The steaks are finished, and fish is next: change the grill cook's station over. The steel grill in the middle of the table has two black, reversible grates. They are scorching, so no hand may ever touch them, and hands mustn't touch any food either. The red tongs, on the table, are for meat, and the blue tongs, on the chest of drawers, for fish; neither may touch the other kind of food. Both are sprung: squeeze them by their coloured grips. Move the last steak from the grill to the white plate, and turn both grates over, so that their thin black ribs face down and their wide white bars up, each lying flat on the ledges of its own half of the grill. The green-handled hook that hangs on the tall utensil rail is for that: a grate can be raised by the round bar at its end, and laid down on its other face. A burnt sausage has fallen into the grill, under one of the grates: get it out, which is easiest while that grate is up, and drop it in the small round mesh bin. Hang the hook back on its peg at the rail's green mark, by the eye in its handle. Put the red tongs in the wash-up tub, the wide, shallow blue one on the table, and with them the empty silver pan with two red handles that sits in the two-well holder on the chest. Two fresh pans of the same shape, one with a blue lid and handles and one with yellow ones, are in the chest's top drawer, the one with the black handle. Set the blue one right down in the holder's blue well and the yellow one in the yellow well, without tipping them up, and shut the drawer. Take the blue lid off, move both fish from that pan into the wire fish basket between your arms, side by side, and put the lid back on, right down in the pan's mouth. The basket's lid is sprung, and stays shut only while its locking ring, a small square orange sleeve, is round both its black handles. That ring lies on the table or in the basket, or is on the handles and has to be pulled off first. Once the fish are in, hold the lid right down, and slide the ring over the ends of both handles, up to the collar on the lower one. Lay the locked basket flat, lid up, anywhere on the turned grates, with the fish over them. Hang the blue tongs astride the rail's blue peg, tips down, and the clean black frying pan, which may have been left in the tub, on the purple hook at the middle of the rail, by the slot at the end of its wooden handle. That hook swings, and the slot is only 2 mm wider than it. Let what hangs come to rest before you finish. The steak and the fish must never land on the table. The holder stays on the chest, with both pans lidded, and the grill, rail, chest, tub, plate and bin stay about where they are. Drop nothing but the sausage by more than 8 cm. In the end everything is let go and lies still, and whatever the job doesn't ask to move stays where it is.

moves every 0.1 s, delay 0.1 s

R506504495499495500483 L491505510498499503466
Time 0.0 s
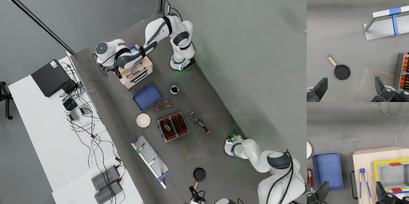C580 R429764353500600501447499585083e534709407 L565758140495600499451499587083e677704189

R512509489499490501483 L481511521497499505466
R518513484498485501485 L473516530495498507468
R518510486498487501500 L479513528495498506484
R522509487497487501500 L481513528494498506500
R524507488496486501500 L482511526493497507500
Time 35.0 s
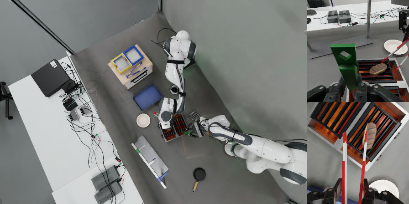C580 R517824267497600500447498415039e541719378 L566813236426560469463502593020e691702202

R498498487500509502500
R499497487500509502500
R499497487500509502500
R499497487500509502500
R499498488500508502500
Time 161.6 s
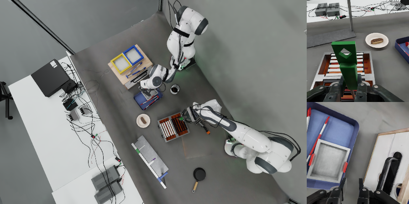C580 R479821348471593524425463555023e559703419 L557819266430564469461502592020e666708211

R484494518506512508500 L496498498
R483494518506512508500 L497498498
R485495509504508506500 L497498498
R485495506503506505500 L497498498
R486495504503506505500 L497498498
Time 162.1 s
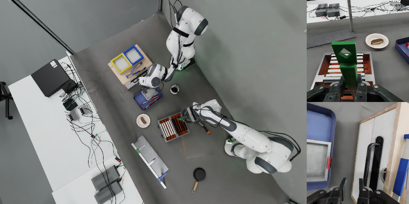C580 R475820357470589533436455562023e559703419 L557819266429564469462502592020e666708211

R486496503503505504500 L497498498
R487496501503505504500 L498499498
R487497499503504504500
R487498498503504504500
R487499498503503503500
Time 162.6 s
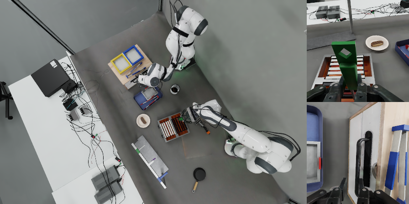C580 R473819362469587539443451566023e559703419 L556819265428562469462502592020e666708211

R486500498503503503500
R487500495503502502500
R488501492
R490502489
R490502488
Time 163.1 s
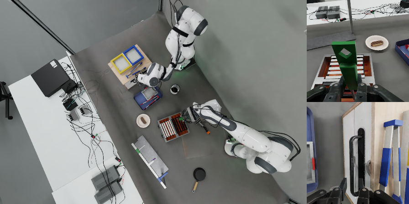C580 R472819364470586541447449568023e558703418 L556819265428562469462502592020e666708211

R490502488
R490502488
R490502488
R490502488
R492503490
R494503493
R497502496
